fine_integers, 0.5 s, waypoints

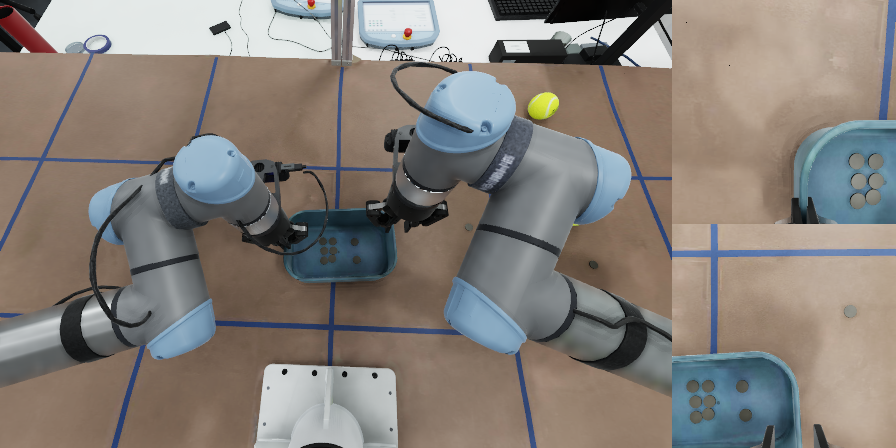R 393 -128 135, 0 -1 -100, 2 -100 1, 35. L 372 99 68, 1 -11 -99, 7 -99 11, 7. Camera 199 -14 647, 36 1 -93, 3 -100 0
39311,-12792,13485,31338,299,-54,3507,37228,9882,6827,30332,1039,120,746

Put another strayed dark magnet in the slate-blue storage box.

39807,-13499,13887,31356,283,-36,3537,37227,9892,6841,30408,1116,42,0
